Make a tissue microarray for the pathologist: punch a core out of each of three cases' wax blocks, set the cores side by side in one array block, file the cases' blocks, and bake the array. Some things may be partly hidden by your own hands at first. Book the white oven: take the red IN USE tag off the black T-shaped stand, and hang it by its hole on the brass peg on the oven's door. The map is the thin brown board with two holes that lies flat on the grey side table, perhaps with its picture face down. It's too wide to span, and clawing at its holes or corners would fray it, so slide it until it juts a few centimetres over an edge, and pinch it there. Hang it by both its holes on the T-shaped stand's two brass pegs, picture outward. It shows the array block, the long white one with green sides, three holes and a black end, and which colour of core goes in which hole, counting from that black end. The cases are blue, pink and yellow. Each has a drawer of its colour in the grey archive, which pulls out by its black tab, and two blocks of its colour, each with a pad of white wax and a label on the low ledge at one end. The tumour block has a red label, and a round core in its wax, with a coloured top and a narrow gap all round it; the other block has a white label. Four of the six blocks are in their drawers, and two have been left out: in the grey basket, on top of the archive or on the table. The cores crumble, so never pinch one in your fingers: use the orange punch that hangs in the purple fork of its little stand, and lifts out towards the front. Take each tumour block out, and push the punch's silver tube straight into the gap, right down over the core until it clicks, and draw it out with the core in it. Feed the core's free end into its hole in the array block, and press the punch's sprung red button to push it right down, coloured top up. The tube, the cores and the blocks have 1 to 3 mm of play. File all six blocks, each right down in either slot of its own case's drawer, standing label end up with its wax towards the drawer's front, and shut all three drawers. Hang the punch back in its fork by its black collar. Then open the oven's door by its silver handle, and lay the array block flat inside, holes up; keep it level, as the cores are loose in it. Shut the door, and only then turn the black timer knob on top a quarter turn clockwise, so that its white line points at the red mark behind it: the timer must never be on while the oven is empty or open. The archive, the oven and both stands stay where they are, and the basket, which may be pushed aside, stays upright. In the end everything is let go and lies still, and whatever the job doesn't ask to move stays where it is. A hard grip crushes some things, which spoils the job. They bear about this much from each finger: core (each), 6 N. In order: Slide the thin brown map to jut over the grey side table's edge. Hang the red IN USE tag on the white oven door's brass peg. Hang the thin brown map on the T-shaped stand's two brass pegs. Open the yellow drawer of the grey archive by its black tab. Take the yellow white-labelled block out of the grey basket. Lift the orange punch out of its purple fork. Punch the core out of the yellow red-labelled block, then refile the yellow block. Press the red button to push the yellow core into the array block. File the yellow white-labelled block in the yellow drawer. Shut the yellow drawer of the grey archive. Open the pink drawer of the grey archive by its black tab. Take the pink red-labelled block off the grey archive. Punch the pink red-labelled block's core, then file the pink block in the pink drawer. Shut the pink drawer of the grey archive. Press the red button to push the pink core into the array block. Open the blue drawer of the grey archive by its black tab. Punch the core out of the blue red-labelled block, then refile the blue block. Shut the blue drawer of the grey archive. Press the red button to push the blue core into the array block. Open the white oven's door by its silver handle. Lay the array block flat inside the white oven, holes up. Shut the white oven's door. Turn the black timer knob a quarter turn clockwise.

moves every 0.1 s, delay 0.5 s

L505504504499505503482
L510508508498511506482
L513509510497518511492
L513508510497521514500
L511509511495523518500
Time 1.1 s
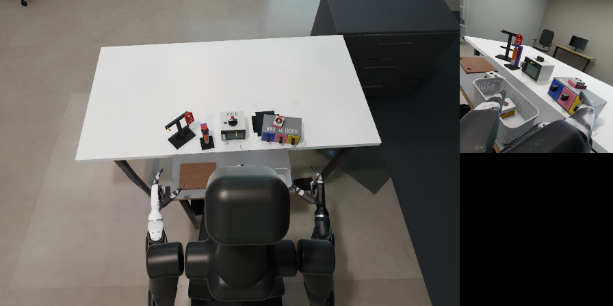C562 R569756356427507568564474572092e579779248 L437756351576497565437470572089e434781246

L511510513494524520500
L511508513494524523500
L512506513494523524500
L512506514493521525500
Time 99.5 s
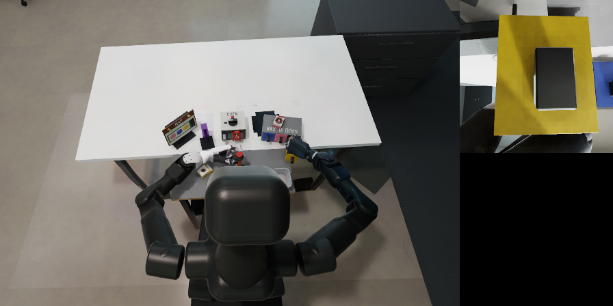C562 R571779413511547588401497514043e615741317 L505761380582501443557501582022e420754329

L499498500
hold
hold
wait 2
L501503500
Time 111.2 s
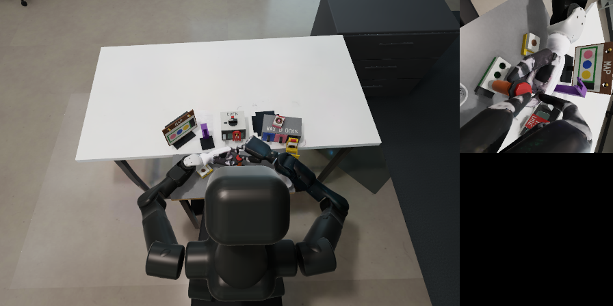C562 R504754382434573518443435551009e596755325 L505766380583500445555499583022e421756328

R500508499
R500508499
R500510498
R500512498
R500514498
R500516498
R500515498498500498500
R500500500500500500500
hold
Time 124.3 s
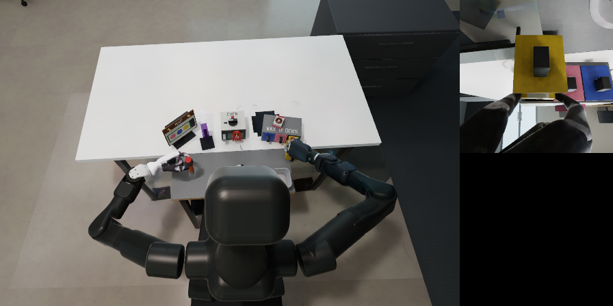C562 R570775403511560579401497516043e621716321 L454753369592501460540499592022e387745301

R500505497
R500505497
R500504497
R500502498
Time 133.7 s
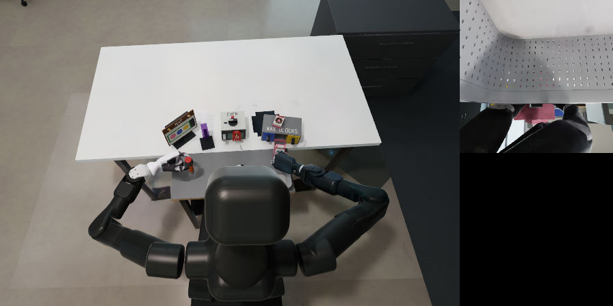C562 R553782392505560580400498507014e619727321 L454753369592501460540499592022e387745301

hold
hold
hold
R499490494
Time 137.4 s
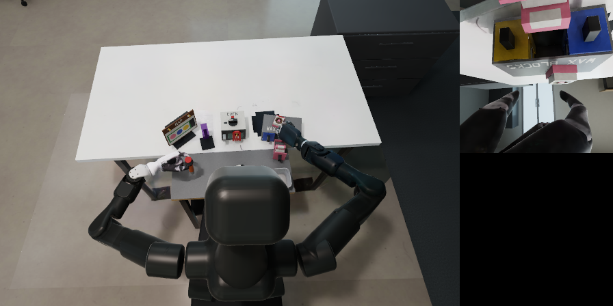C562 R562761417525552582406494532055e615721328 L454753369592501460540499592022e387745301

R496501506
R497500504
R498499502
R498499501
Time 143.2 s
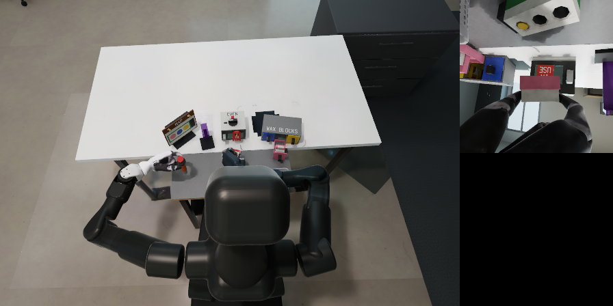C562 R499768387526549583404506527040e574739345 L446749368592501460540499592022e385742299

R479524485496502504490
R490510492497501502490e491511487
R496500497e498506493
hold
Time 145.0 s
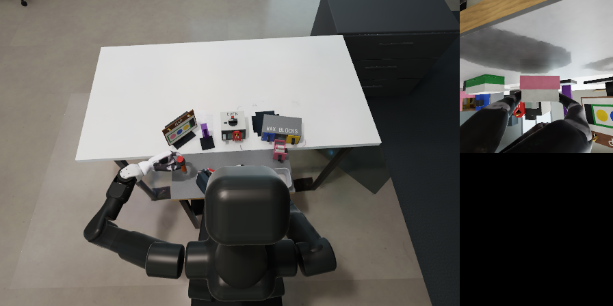C562 R473785373528549582407493536040e546764328 L446749368592501460540499592022e385743299

R500503499
hold
hold
hold
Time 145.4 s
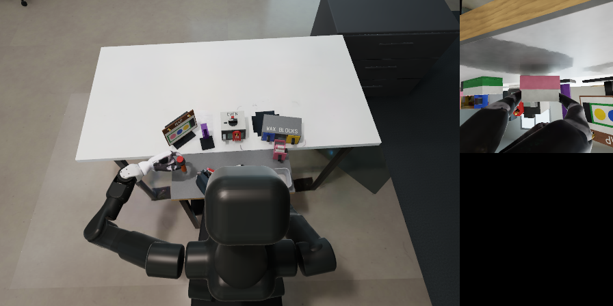C562 R473787373529547584407493536040e546767325 L446749368592501460540499592022e385743299

R500500500500500500524
R500500500500500500524
R500500500500500500519
R500500500500500500505
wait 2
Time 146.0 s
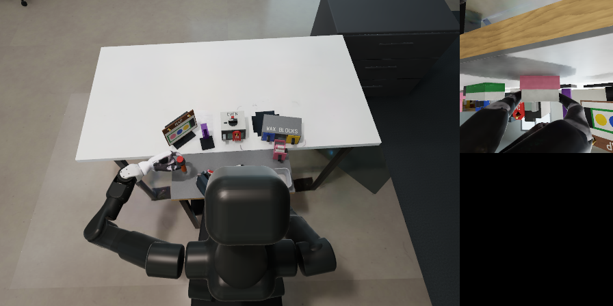C562 R473789372529547583407494536040e546768324 L446749368592501460540499592022e385743299

hold
R497494490
R494488480
R495488484493500503506
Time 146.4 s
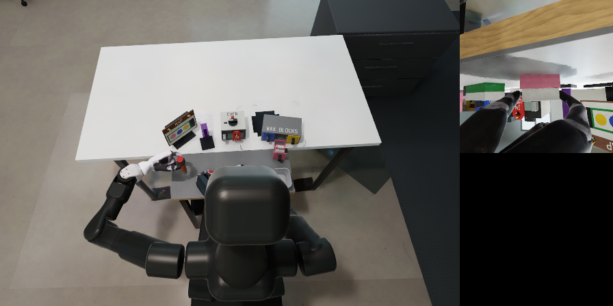C562 R473788372529547583407494536052e546768324 L446749368592501460540499592022e385743299

R497491495487500506506e498504494
R503492504482502509500e502503496
R505497504477503511500
R505496505475502513500
R506493509474503513500
R507492511474503513500
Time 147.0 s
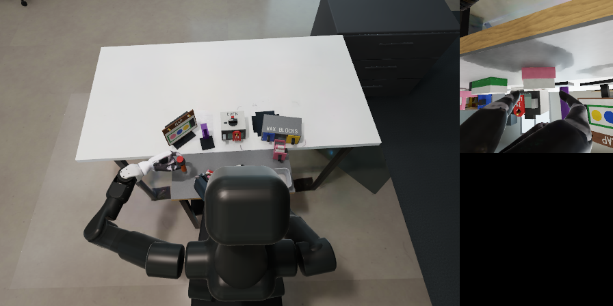C562 R471784368528552581407494537054e544768323 L446749368592501460540499592022e385743299

R506493512475503512500
R507495513475503512500e512482522
R508496513474504512500e515480524
R511495519475505511500
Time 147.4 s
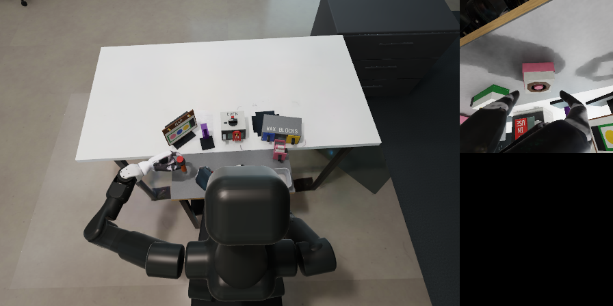C562 R472784369519580556409492542055e545768324 L446749368592501460540499592022e385743299

R511495520475505512500
R509499515474504512500
R508502513473503512500e511482517
R506505512476503511500e510481516
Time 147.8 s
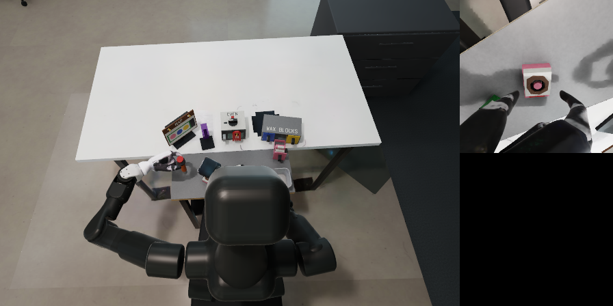C562 R473782370503598520412493546055e547764329 L446749368592501460540499592022e385743299

R509506516480504508500
R507510512485503506500
R503515509489502505500
R501510504494500503500e500493505
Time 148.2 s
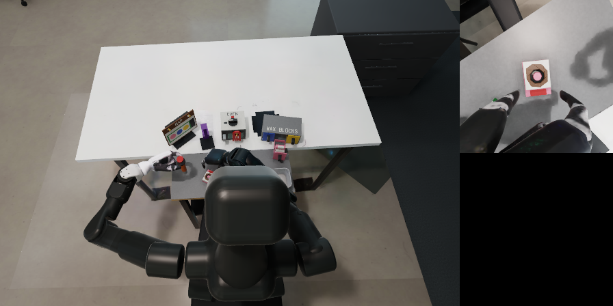C562 R475781374485597482415497552055e550758334 L446749368592501460540499592022e385743299

R499503501497500501500e502494504
R500497502
R500497502
hold
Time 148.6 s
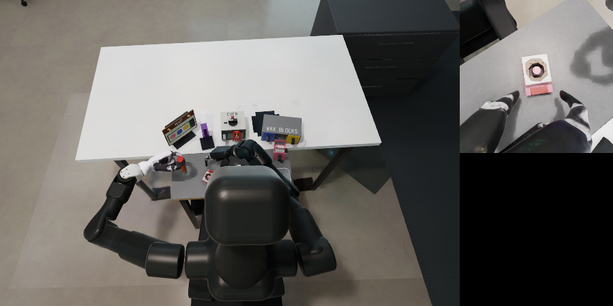C562 R477785378474587459417502556055e551754338 L446749368592501460540499592022e385743299

hold
hold
R500504497
R499508495
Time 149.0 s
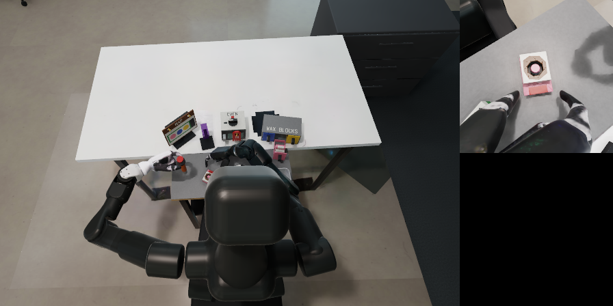C562 R476787378473585455417503555055e551752340 L446749368592501460540499592022e385743299

R498510494500499499500
R499510494
R498508496
R498508495e505500500
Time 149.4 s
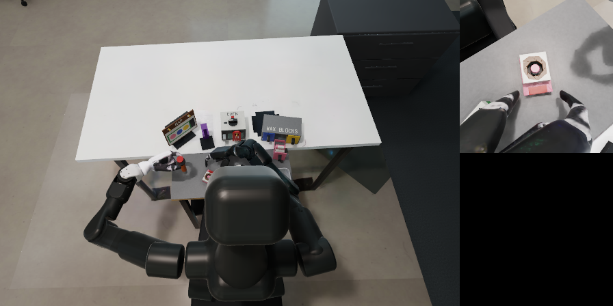C562 R476787378472585455417502555055e551752340 L446749368592501460540499592022e385743299

R497508494e505500501
R500507496
R501504500
R500503499
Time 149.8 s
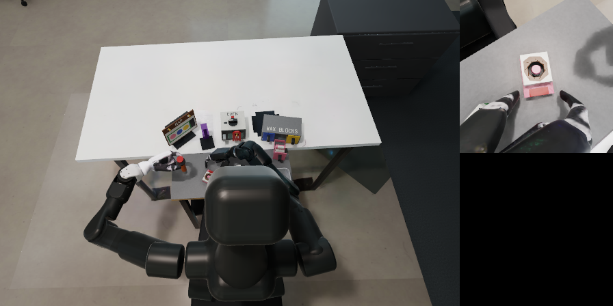C562 R476789378473585455417502555055e551753339 L446749368592501460540499592022e385743299

R500502499
hold
R500502499
hold
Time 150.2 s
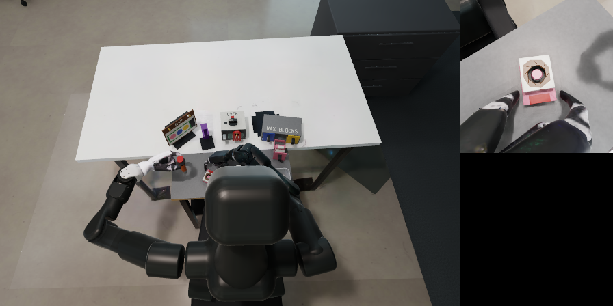C562 R475792375473585455416503555055e552753339 L446749368592501460540499592022e385743299

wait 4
R500500500500500500460
R500500500500500500460
R500500500500500500462
R500499500500500500462
R500500500500500500462
hold
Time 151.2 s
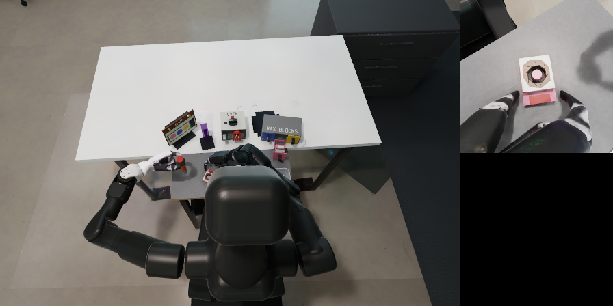C562 R475792375473585455416503555049e552753339 L446749368592501460540499592022e385743299

hold
L513497502501498500490
L526493503502497500490
R500491500 L535488501504497499490
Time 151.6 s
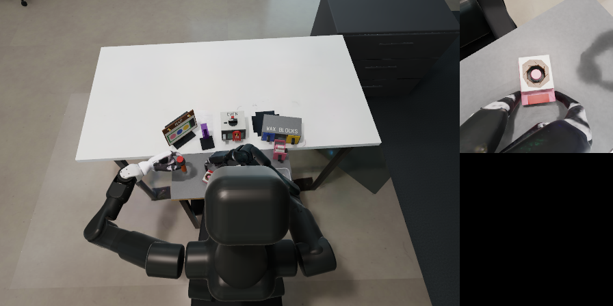C562 R475792375473585455416503555044e552753339 L446749368592501460540499592022e385743299

R500482501 L537485500505496499490
R501480502 L532486499504496499490
R505480505503504501490 L533486499505497499490
R510481507505508501490e522500501 L535486502505496499490
R513484506505508501490e524502499 L537485501505496499490
R519488509506509500490 L539487501506496499490
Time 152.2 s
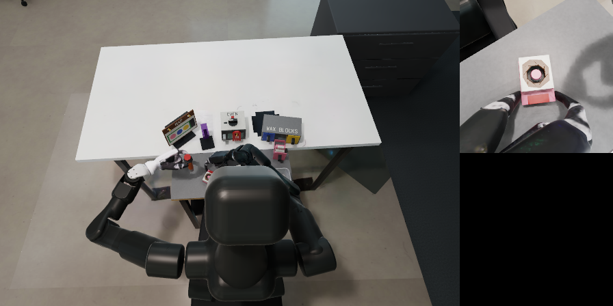C562 R475791375474585454416503555044e552753339 L455747370594502465535497594022e386745299

R520489511507510501490 L540491502506496498490
R518489510506509502490 L536494501505497498490
R521492511505509501490 L532501502503498498490e514505517
R522492512505508501490 L526507504e512501516
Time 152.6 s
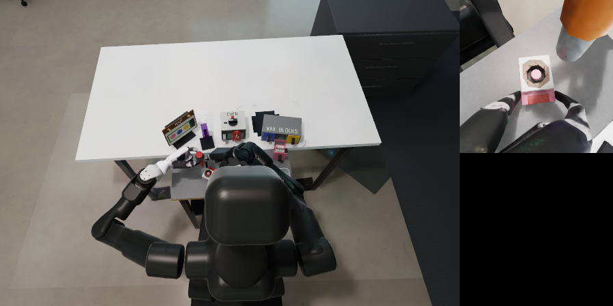C562 R476783376470586460420500560044e556753339 L467742371596504473527491596022e389748302

R519493511504506501490 L519508503
R517495509503504500490 L510506503
R515496509502503500490 L504505502
R513495509502503501490 L501506501
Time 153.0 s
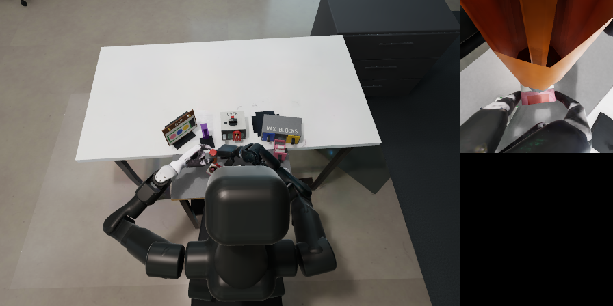C562 R482779380465589470427495568044e564755338 L480741373598505480521485597022e396753307

R511496508502502501490 L501506500e498496502
R508497505 L501504499e497495503
R505497503 L501506500
R502497502e498504497 L499504503
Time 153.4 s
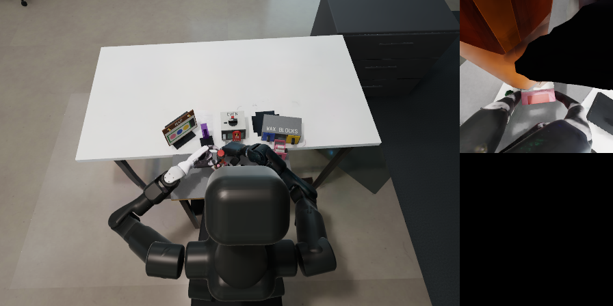C562 R488777383462589476432491573044e569755337 L486744374598504480521484597022e399754310

R501498501e496505497 L499506502
L500507501
R498500498 L500505500
L501502499
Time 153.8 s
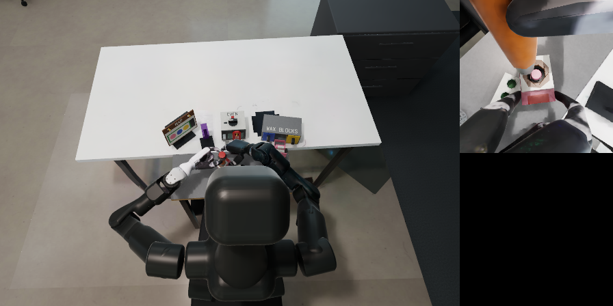C562 R492777385462590478434490574044e571755336 L487746373598504479521484596022e399754310

hold
hold
L503501501499498500490
L504503503497495500490
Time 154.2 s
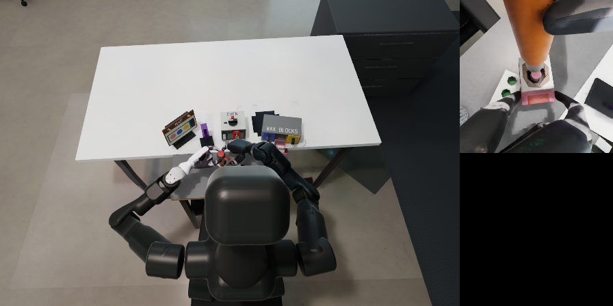C562 R493776386461590479434489575044e571756336 L486748375598504481520483597022e399754310

L504502502498496500490
L503501500
hold
hold
hold
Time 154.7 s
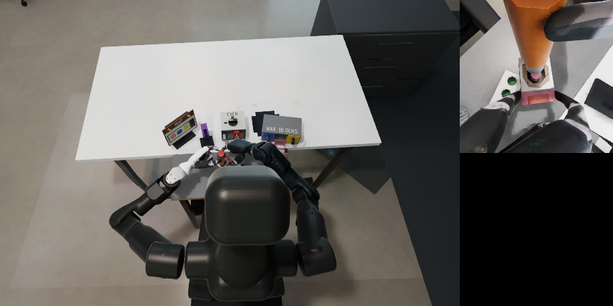C562 R493776386461590479434489575044e571756336 L486748375598504482518484597022e399754310

hold
hold
L499500501
L499501501
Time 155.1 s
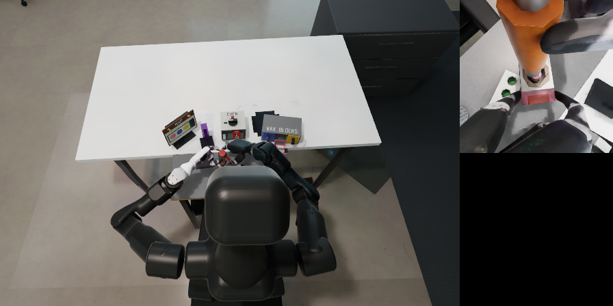C562 R493776386461590479434489575044e571756336 L487748376599504484516485598022e400755310

L500502500
L500504500
L500504501
L500504502e499496503
L500503502e499496503
L500505501
L499506502
L499506502
L499508502
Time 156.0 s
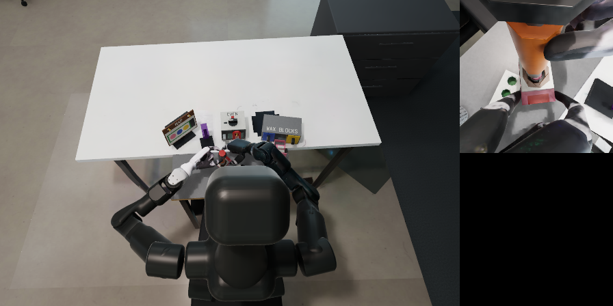C562 R493776386461590479434489574044e571756336 L487750376599504485516486598022e400756310

L499509502
L499508502
L499510502
L499512501
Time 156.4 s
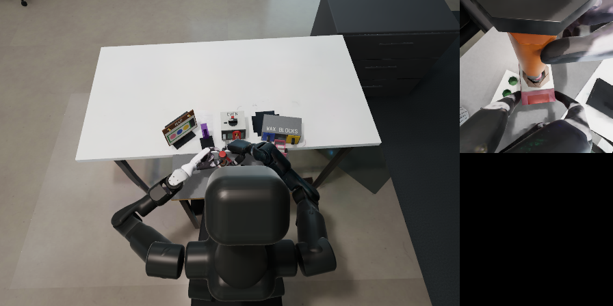C562 R493776386461590478434490575044e571756335 L487751376599503485516485598022e401756311

L500507500
L500505500
L500503500
L500503499
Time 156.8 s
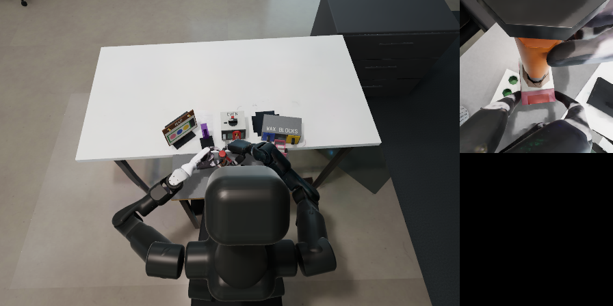C562 R493777386462590479434490575044e571756335 L487753377599503485515484598022e401756311

L500503499
L500503499
L500502499
hold
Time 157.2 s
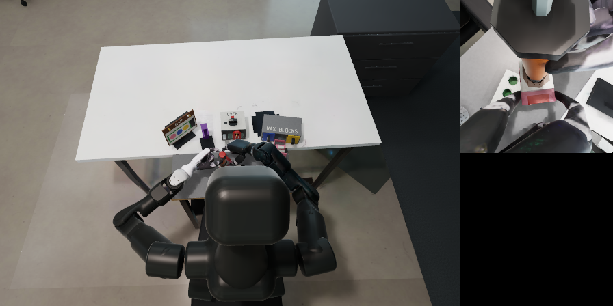C562 R493777386462590479434490575044e571756335 L487755377599504485515485598022e402757310

hold
L499493500
L499485500
L499481500
L500478498
L500477497
L501475496503500499490
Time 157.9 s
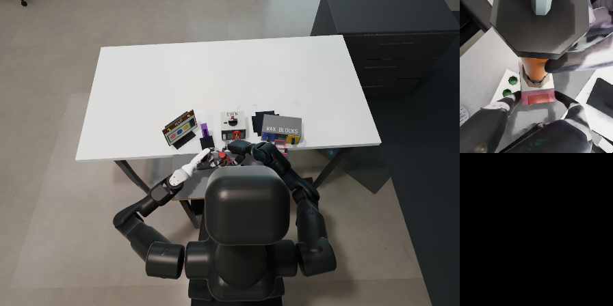C562 R493777386462590478434490575044e571756335 L487755377599503485515485598022e401757310

L494474503
L487474511
L489481511
L494488506e495489505
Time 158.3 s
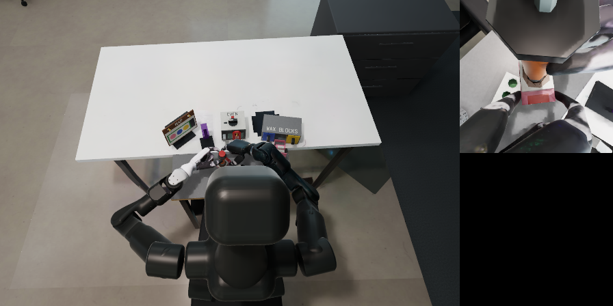C562 R492776385461589478433489574044e570756335 L487752377599504485515488598022e400755311

L498493502e497492504
L499494502
L499493502
L499493502
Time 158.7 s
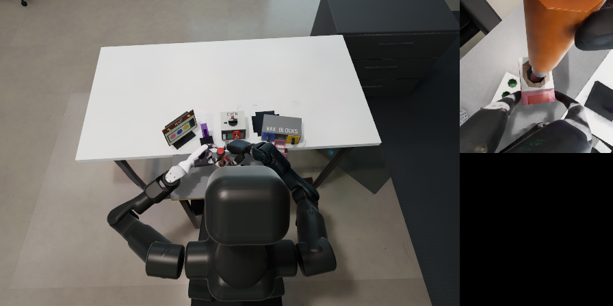C562 R492776385461589478434489574044e570756335 L485745377599504485516486598022e398752312

L499495501
L500497500
L500498500
hold
